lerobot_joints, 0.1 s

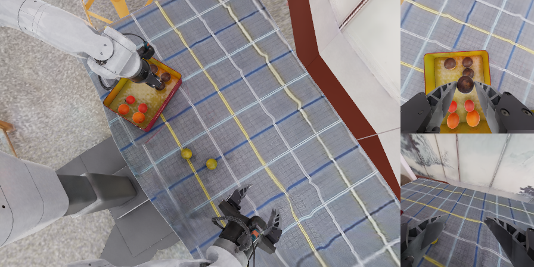R joints -91 -82 117 -119 -25 52 61, 465 -296 246, 80 24 -56, 28 -96 0, 79. L joints 41 -37 -15 -107 -134 9 76, 394 197 96, 24 8 -97, 39 -92 3, 35. Camera 360 -189 878, 10 17 -98, 86 -51 0
{"right_j1.pos": -91.0, "right_j2.pos": -82.4, "right_j3.pos": 117.1, "right_j4.pos": -119.1, "right_j5.pos": -25.1, "right_j6.pos": 51.8, "right_j7.pos": 61.4, "right_grip.pos": 100, "left_j1.pos": 40.6, "left_j2.pos": -37.1, "left_j3.pos": -14.7, "left_j4.pos": -107.2, "left_j5.pos": -133.6, "left_j6.pos": 8.7, "left_j7.pos": 75.7, "left_grip.pos": 45}

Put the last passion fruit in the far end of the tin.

{"right_j1.pos": -91.0, "right_j2.pos": -82.4, "right_j3.pos": 117.1, "right_j4.pos": -119.1, "right_j5.pos": -25.1, "right_j6.pos": 51.8, "right_j7.pos": 61.4, "right_grip.pos": 100, "left_j1.pos": 41.6, "left_j2.pos": -34.7, "left_j3.pos": -14.1, "left_j4.pos": -105.8, "left_j5.pos": -133.8, "left_j6.pos": 8.5, "left_j7.pos": 73.5, "left_grip.pos": 40}
